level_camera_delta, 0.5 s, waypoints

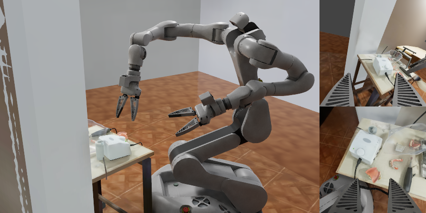R -175 698 1757, -18 93 -33, -88 0 47, 82. L 64 650 1541, -93 36 -10, -22 -31 92, 119. Camera 829, 0 34 94, 100 0 0

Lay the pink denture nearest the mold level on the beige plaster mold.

R502500500500500500502
